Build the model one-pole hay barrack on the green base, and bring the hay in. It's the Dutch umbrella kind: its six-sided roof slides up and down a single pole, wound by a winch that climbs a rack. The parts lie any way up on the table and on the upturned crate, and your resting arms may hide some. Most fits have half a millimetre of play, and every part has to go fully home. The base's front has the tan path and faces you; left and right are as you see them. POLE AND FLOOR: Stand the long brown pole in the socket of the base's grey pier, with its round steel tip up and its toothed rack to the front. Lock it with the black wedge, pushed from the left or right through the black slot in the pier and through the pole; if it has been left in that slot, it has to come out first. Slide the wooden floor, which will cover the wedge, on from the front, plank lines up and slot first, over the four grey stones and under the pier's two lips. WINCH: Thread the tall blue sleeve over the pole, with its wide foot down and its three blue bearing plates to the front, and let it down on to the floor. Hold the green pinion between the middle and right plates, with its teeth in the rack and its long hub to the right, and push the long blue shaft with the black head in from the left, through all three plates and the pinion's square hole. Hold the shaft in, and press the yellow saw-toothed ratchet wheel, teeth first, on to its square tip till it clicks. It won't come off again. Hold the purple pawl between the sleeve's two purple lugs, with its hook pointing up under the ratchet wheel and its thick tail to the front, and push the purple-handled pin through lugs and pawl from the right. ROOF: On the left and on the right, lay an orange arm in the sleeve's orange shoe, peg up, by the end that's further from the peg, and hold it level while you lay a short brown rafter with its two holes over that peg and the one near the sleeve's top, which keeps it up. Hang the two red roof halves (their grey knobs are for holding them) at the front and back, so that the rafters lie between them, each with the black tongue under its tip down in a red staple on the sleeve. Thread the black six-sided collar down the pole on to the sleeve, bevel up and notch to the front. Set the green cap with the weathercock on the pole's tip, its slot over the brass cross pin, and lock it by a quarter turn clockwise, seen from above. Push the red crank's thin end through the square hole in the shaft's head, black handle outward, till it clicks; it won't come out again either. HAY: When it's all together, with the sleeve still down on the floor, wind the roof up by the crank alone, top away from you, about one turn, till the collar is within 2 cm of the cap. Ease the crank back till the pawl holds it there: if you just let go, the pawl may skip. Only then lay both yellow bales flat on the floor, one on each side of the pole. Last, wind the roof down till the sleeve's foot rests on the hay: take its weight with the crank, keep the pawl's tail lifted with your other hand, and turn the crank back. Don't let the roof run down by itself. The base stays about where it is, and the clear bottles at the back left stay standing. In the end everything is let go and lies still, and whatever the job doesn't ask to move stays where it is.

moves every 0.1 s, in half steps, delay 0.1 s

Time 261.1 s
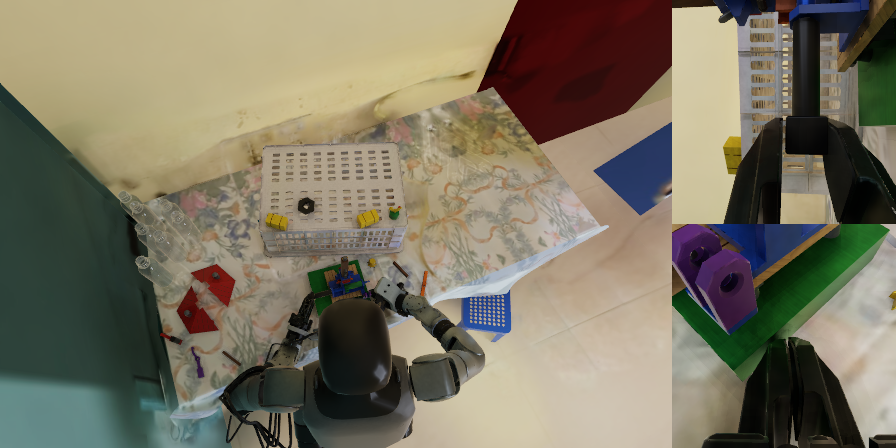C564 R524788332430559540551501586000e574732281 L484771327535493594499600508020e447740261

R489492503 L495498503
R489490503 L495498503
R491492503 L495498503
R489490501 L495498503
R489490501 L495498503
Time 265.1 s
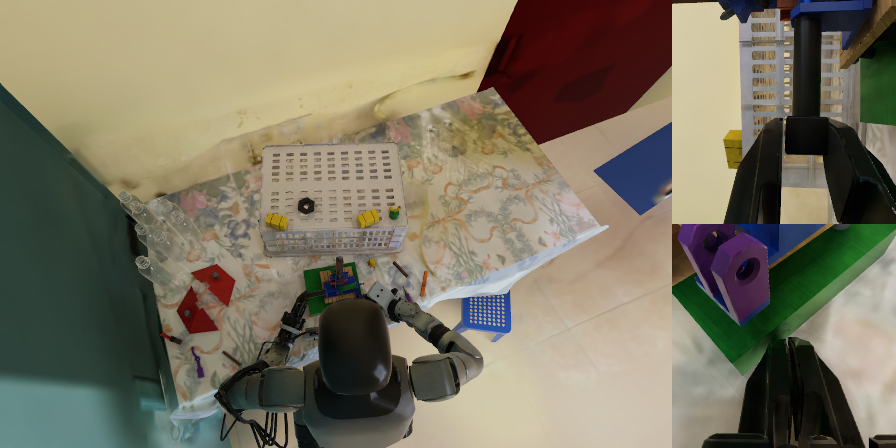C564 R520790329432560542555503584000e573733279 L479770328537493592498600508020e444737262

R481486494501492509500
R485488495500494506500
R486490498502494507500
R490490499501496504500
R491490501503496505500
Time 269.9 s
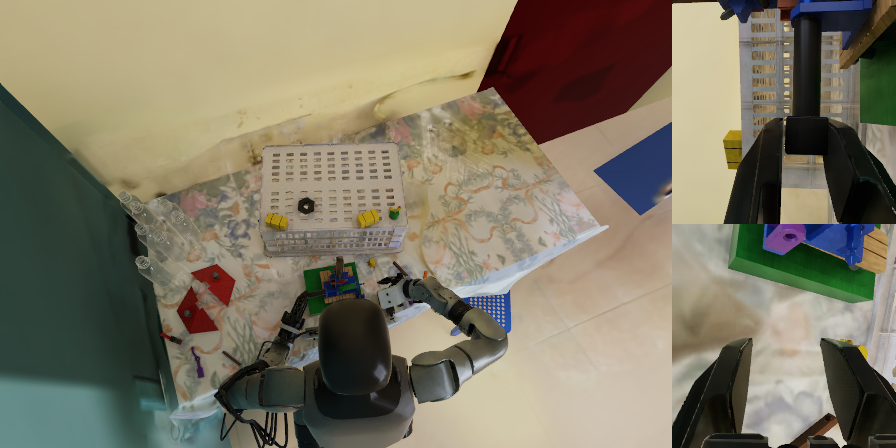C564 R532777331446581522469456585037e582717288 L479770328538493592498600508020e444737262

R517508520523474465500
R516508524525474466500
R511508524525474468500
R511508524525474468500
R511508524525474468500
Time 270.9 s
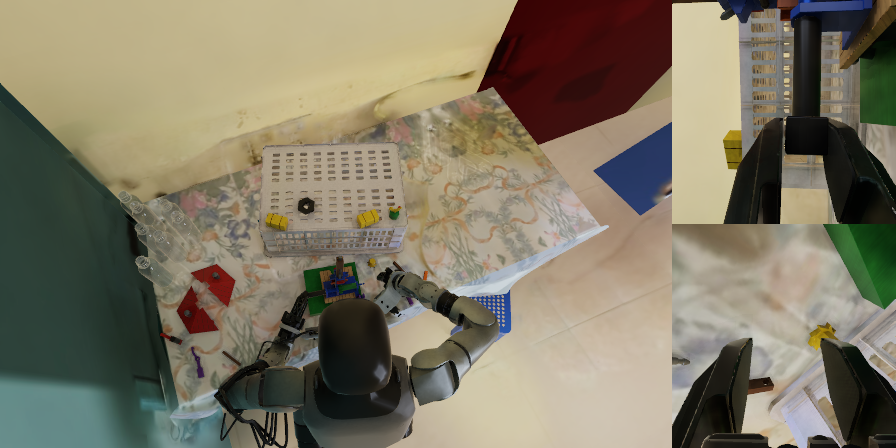C564 R535780340475590536421460546037e577716295 L479770328538493592498600508020e444737262

R505500531528476469500
R505500531528476469500
R503498530528476469500
R500498527528478471500
R499496525525480474500
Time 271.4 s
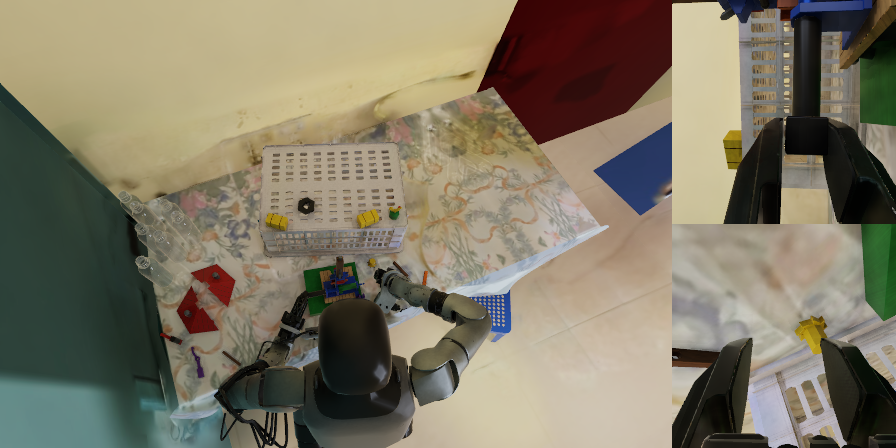C564 R534781344485587548407471524037e574717298 L479770328538493592498600508020e444737262

R497494524524480476500
R495494524524482478500
R493494521523482480500
R492492520522482482500
R492492519522482482500
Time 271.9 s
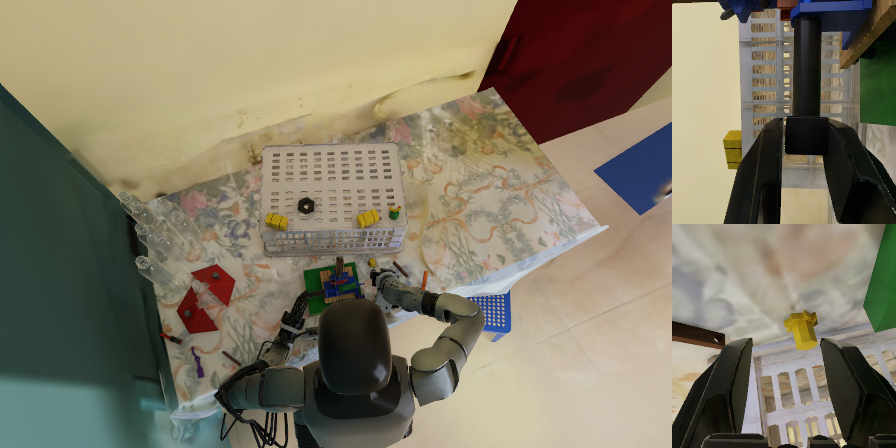C564 R532781346490581557402483507037e571719299 L479770328538493592498600508020e444737262

R491492516522482484500
R491490516522484484500
R489490515519486485500
R490490514517486486500
R491490514516486488500
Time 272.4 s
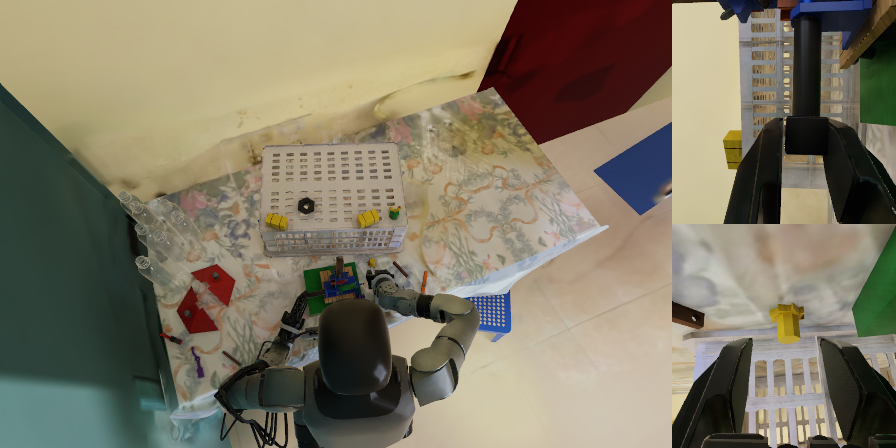C564 R529781347491575565400493494037e569720300 L479770328538493592498600508020e444737262

R490490512516488490500
R493492510513492493500
R496492511509496497500
R499492510507498498500
R499492510
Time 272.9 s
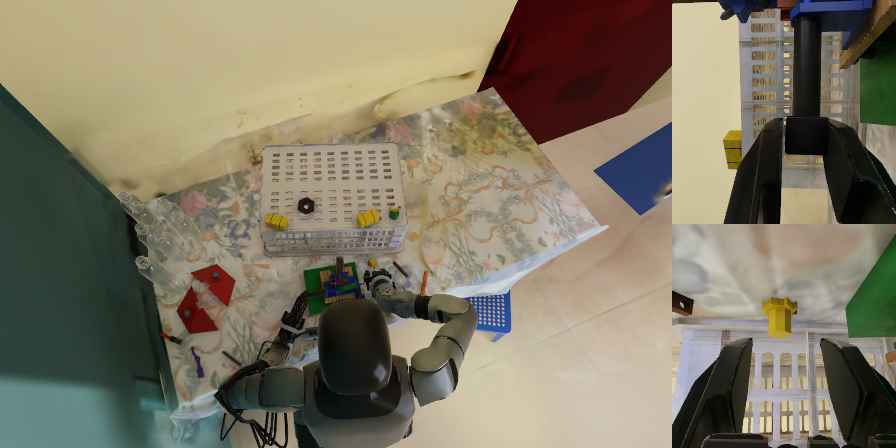C564 R528781348490573568401497489037e568720301 L479770328538493592498600508020e444737262

R499494510
R499494510
R499494510
R500492508
R500492508
R498492508
R499492510
R499492510
R499492510
R499492510
R499492510
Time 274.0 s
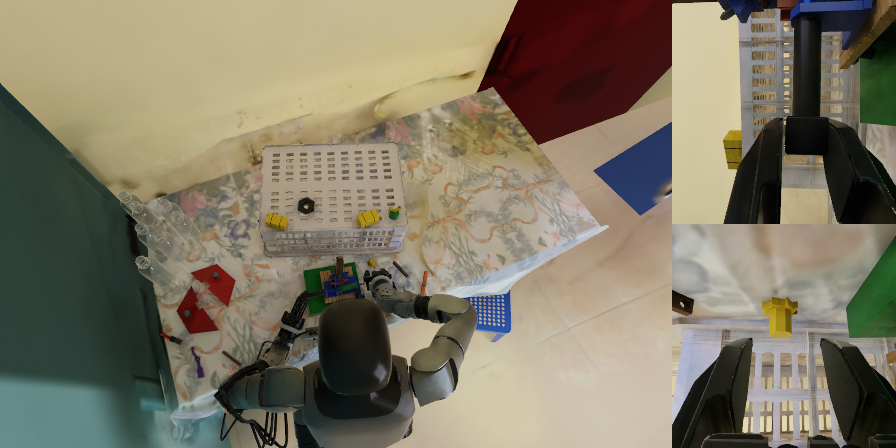C564 R528780348490572568401498489037e568720301 L479770328538493592498600508020e444737262

R500496506
R499498504
hold
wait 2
R498502506e497502501
R499512516e489508503
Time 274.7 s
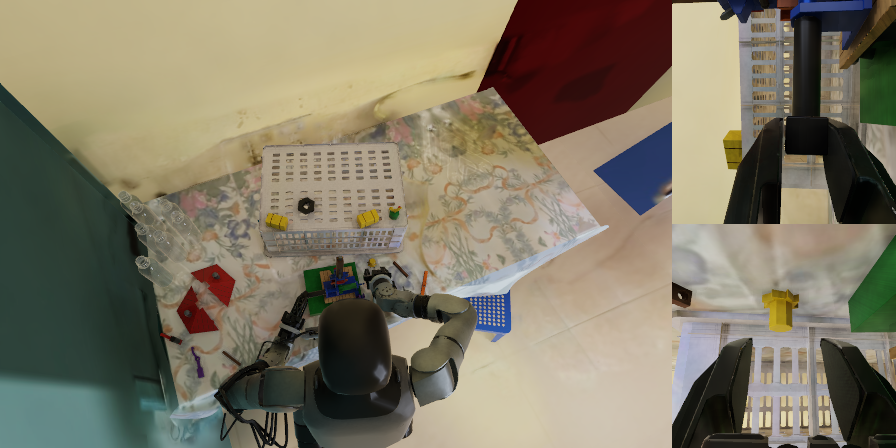C564 R528780349491571570401498488037e566721301 L479770328538493592498600508020e444737262

R499522531502502501500e475514505
R500528542504504501500e467520504
R505530545506506502500e463522503
R507526540504506501500e468518503
R512518529502506501500e477512501
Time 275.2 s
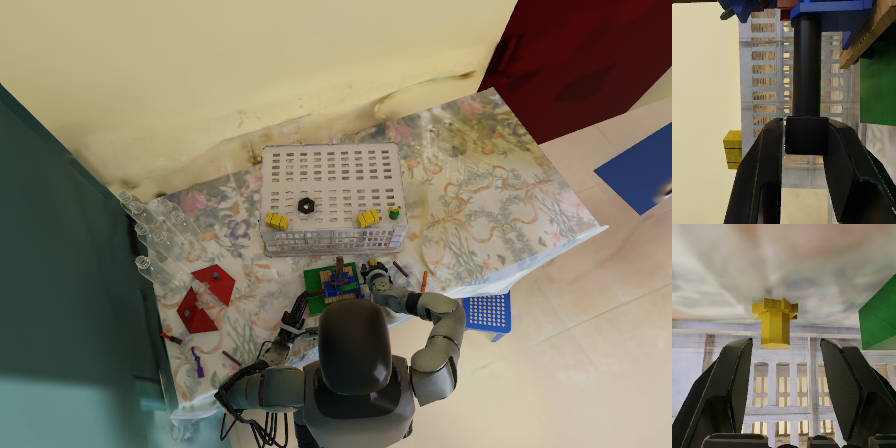C564 R526786356490569572401498488037e561724302 L479770328538493592498600508020e444737262

R512508514e489506501
R509504505
hold
R502502501
R503502499
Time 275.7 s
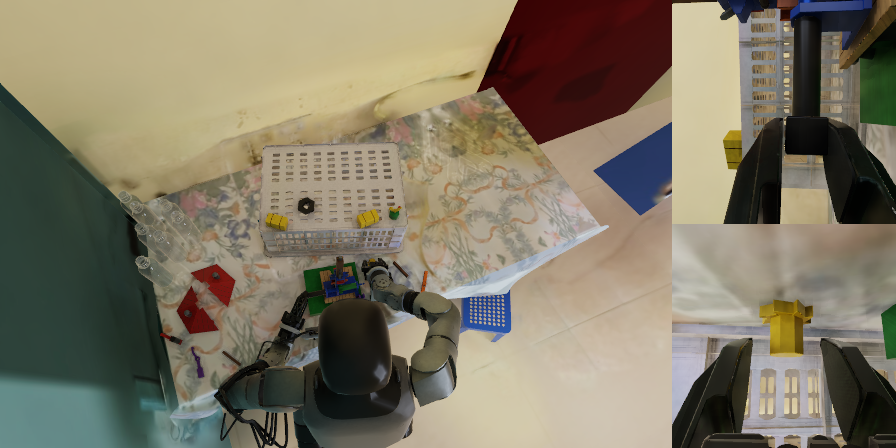C564 R527786358491568573401498489037e559725302 L479770328538493592498600508020e444737262

hold
R503502499500502500463
R503502499500502500463
R503502499499502502478
R503504499497502501485
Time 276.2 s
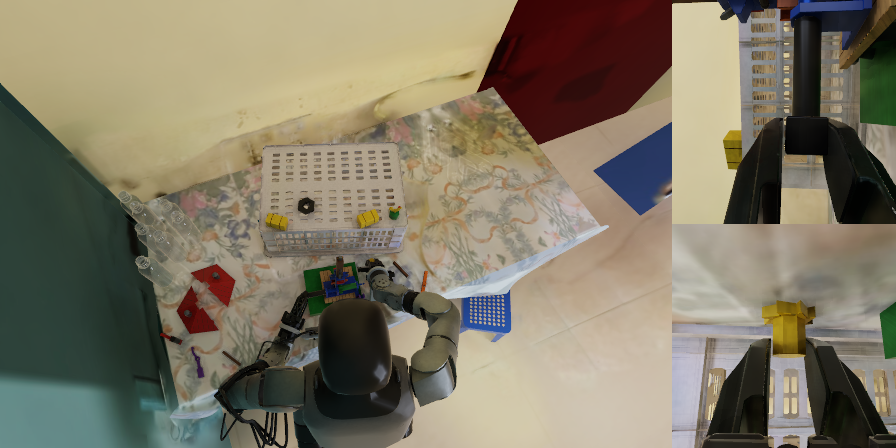C564 R527786358491568573401498489016e559725302 L479770328538493592498600508020e444737262

R503504499497502501485
R504504499498504499485
hold
hold
hold
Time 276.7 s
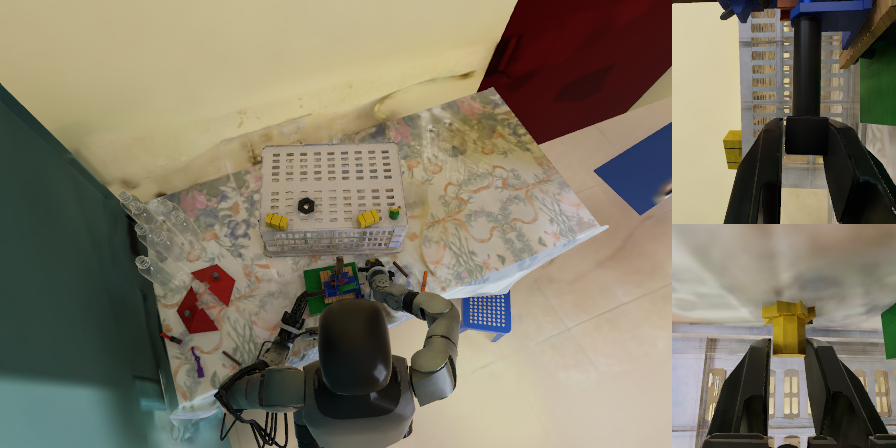C564 R527787358491568573401498490016e560724302 L479770328538493592498600508020e444737262

hold
R501480498
R501458496497500501490
R500458494495500509490
R499472491491502514490
R501484490488504517490
R505488489488504517490
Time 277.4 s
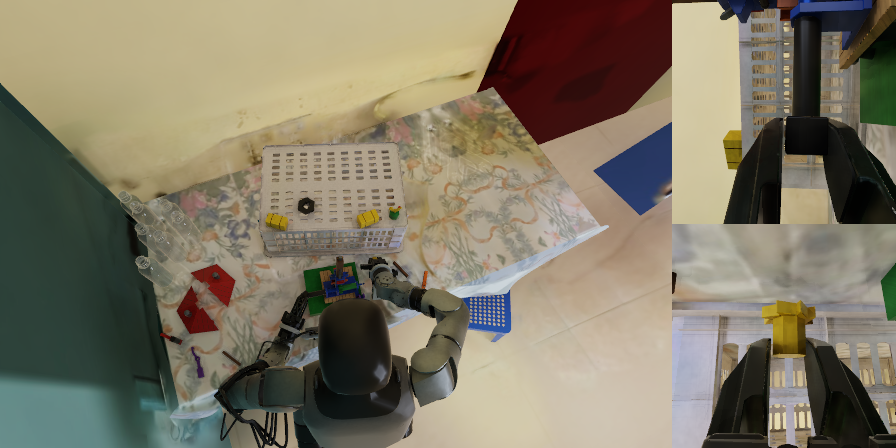C564 R529781357490571570400494493016e565721302 L479770328538493592498600508020e444737262

R505486489489504522490
R508486488487504523490
R505480489488506526490
R504476489487506527490
R503468490488508532490
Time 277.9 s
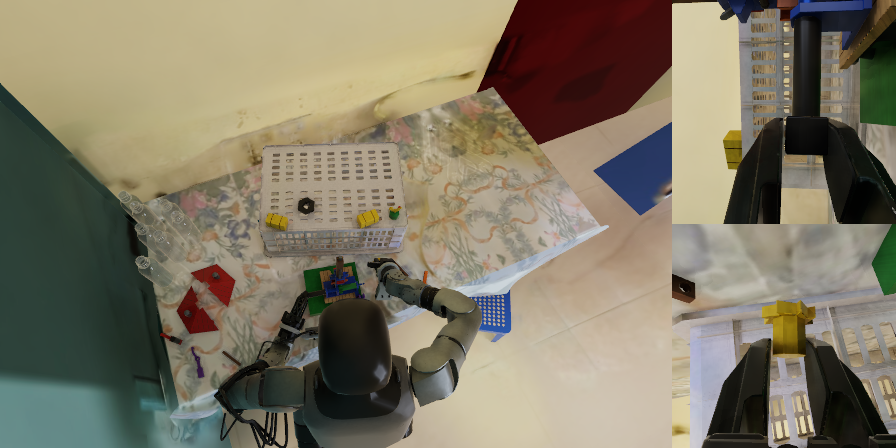C564 R532778355481575564403477498016e571717300 L479770328538493592498600508020e444737262

R502462492487510536490
R500460494486514540490
R498460493485516541490
R496468492484518543490
R495474494484520543490
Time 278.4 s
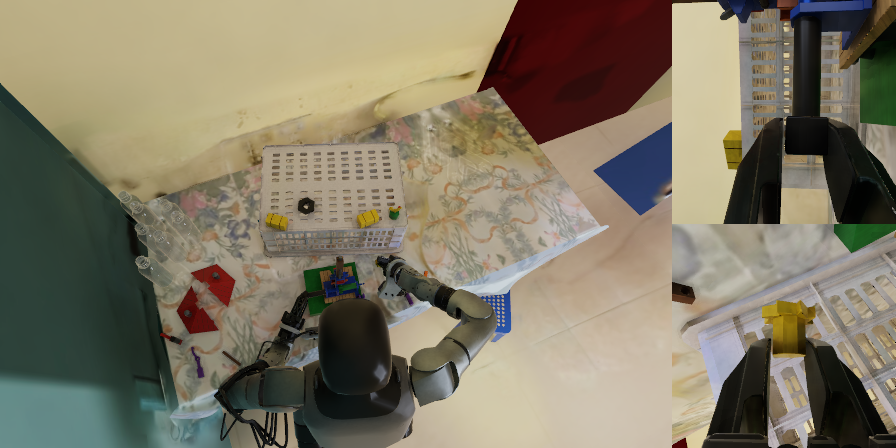C564 R533771353468575558413453512016e576714297 L479770328538493592498600508020e444737262

R494484492481522540490
R494490492480522538490
R494498486478522537490
R497504484478522537490
R497506482476522537490
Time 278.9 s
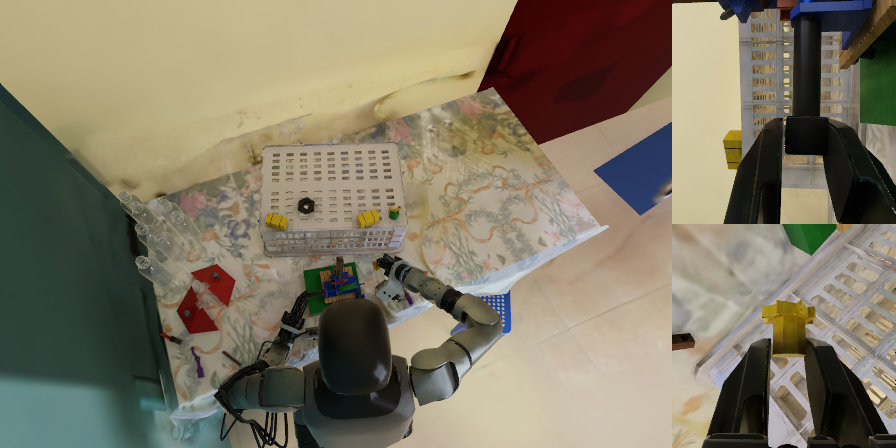C564 R532771349456573552432435534016e579714294 L479770328538493592498600508020e444737262

R495508482476520537490
R491506476478518537490
R489506474478518537490
R487502473480516538490
R488498477483514535490
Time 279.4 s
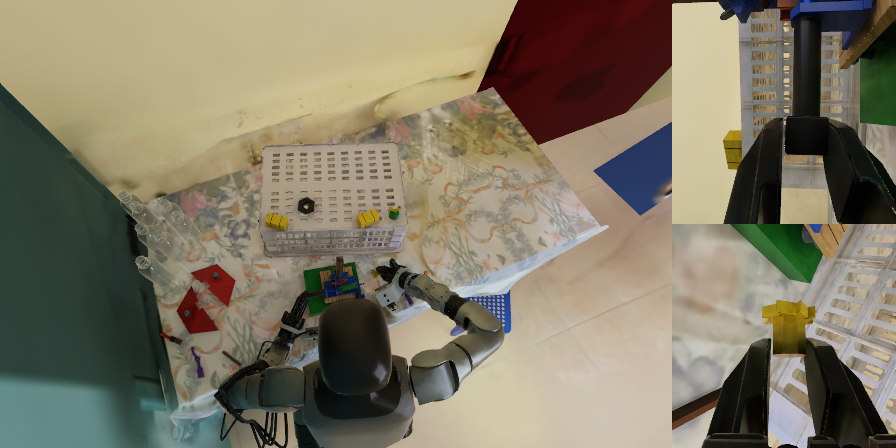C564 R530774343445569546456429555016e580716291 L479770328538493592498600508020e444737262

R488494477486512533490
R489492482487510529490
R493492487491508522490
R497492491494508519490
R495490488494508519490
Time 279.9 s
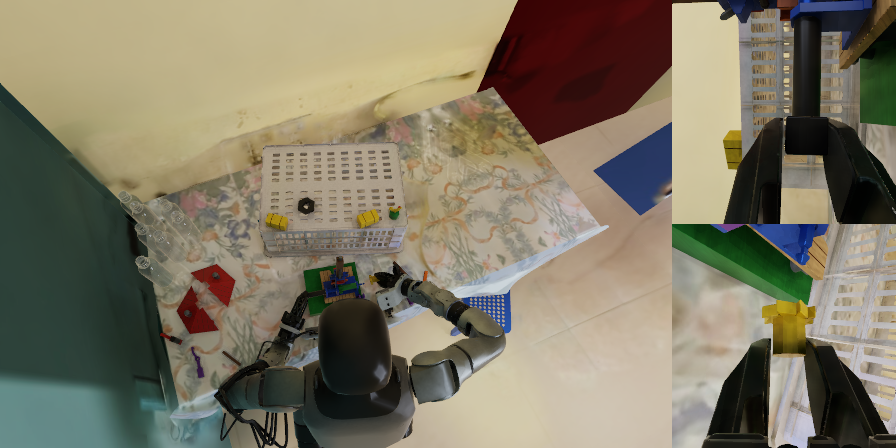C564 R528774339435562544474427564016e581718288 L479770328538493592498600508020e444737262

R499490491495506517490
R499488491495506517490
R499488489495506517490
R502492492496506513490
R503492499500504508490
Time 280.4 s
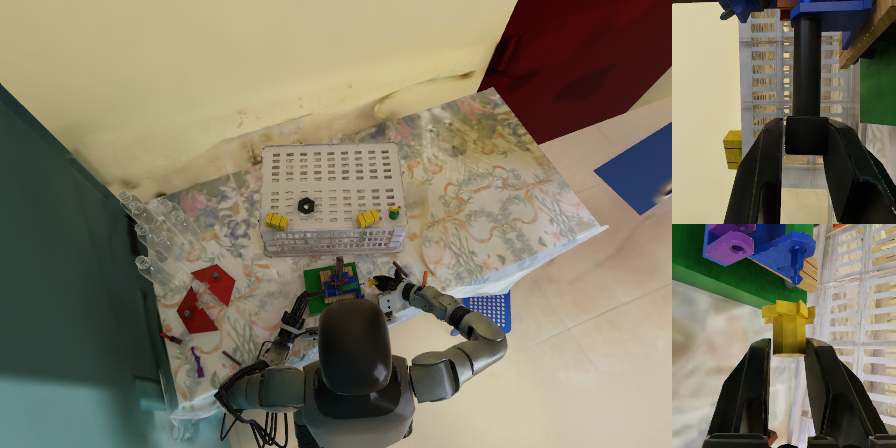C564 R527773336430556544484428567016e582719286 L479770328538493592498600508020e444737262

R504494501
R504498501
R504498499
R504498499
hold
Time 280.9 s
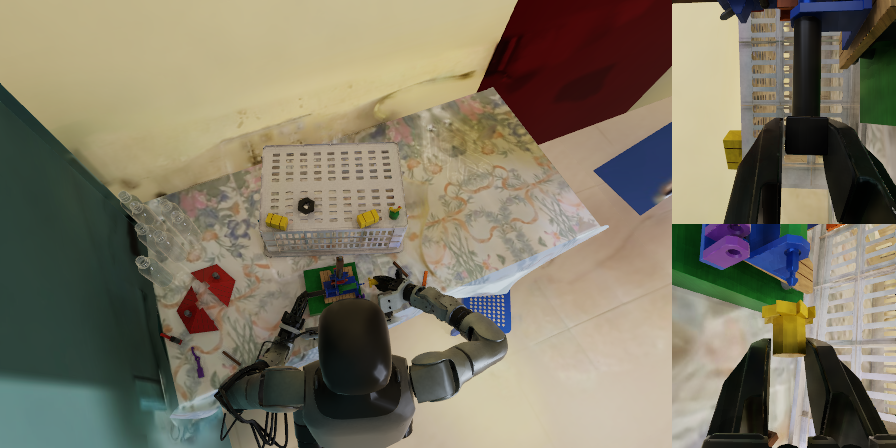C564 R528773336430555545486427567016e582719286 L479770328538493592498600508020e444737262

hold
hold
hold
hold
hold
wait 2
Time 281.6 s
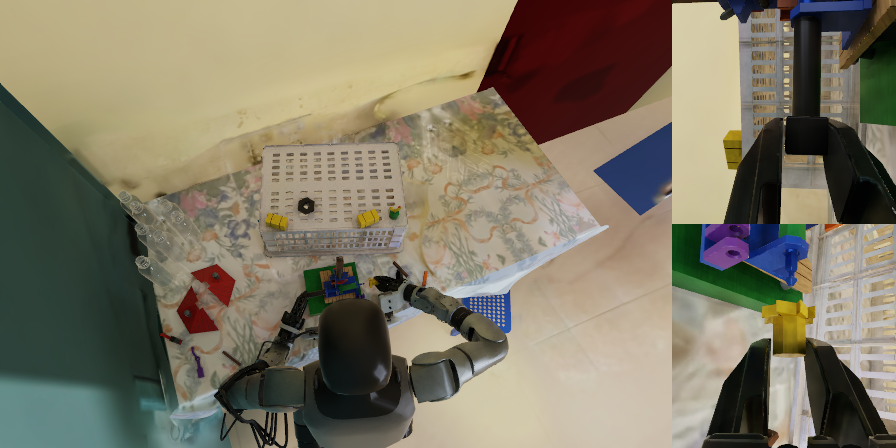C564 R528772336430555545487427567016e582719286 L479770328538493592498600508020e444737262

hold
R496502501497498503490e496502505
R487504500493490510490e487510515
R480506498489484515490e478516523
R481506494489484515490e479514521
R492504493493490508490e488508511
R497504495495496503490
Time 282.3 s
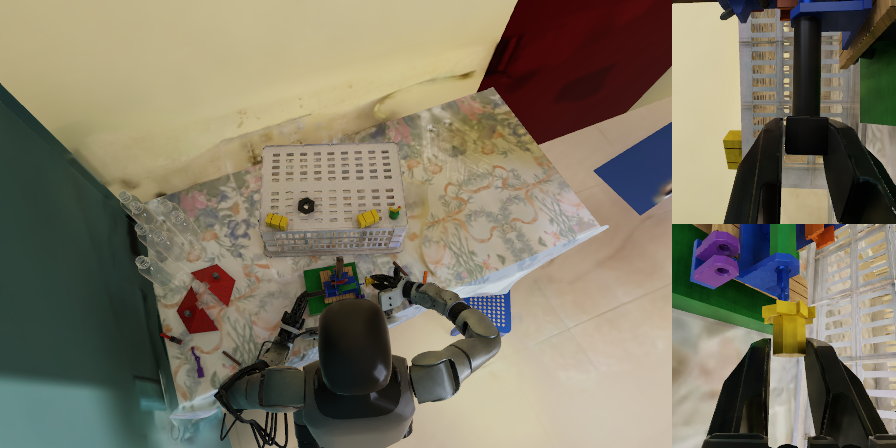C564 R525772337422550537488429570016e579720288 L479770328538493592498600508020e444737262

R497502497
hold
hold
hold
R496502499 L503498499
R494502498 L507498498501502498490
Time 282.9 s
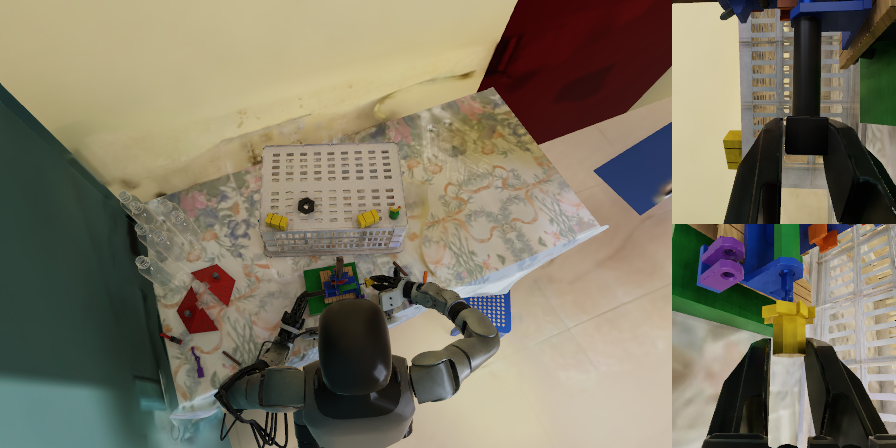C564 R525772336422550536488430571016e579721289 L479770328538493592498600508020e444737262

R494500500 L509496499
R492500500 L511496497501504496490
R489500496 L513494498501504496490
R489500496 L515494498501504496490
R489500496 L515494498501504496490
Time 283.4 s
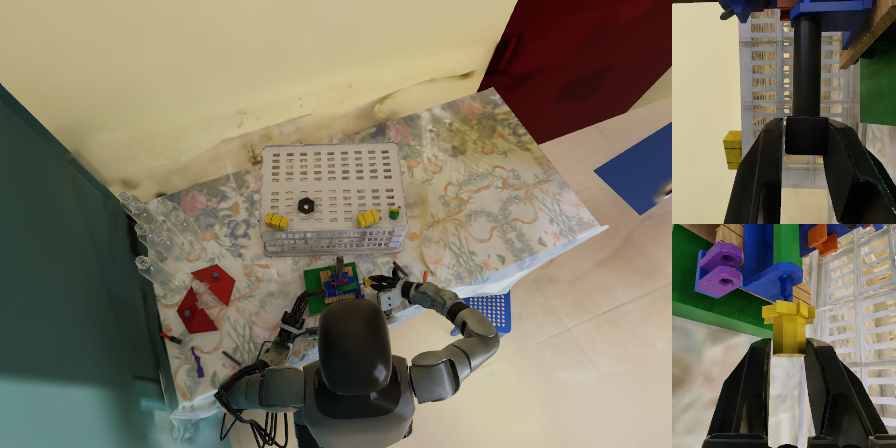C564 R524773336422551537488430571016e579721289 L479770328538493592498600508020e444737262

R487500496 L515494498501504496490
R487500496 L515494498501506496490
R487500494 L515494498501506496490
R487498494 L516494497502506494490
R487498494 L514494496502504494490
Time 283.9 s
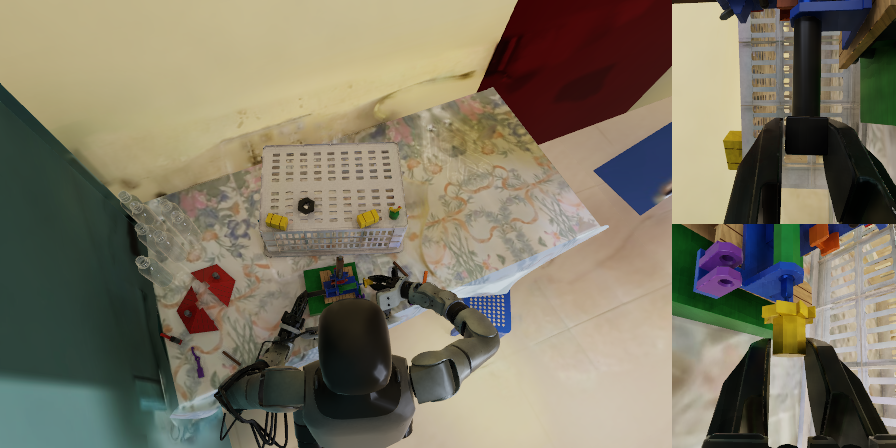C564 R524773336423552537487430571016e579721289 L479770328538493592498600508020e444737262

R487498494 L513494498502504494490
R487498494 L513494498502504494490
R487498494 L516494497501504496490
R487498494 L513494498501504496490
R487498494 L515494498502504494490
R487500494 L515494498502506494490
R487498494501496504490 L513494498502504494490
R487498494501496504490 L516494497501504496490
R487500494 L516494497501504496490
R489498495 L515494498502504494490
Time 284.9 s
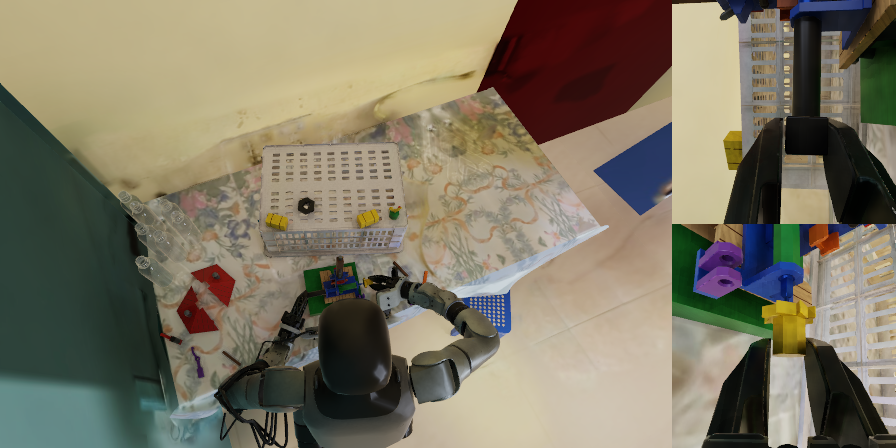C564 R524773336423551537488430571016e579721289 L479770328538493592498600508020e444737262

R487498494 L515494498502504494490
R487498494 L514494496502506494490
R497500495500496500490 L513494498502506494490
R504500495501498498490 L515494498502504494490
R504500495 L516494497501504496490
R503500497 L514494496501504496490
